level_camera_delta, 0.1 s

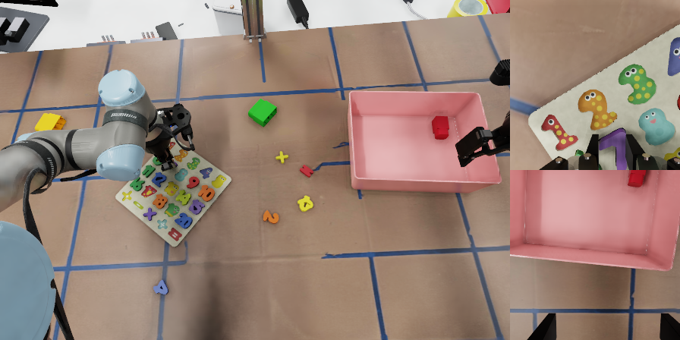R 380 557 254, 0 100 0, 100 0 4, 87. L -279 789 383, 0 100 0, 38 0 -93, 26. Camera 808, -6 91 41, 100 6 0

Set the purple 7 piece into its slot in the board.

R500500500500500500501 L500501501500500500478
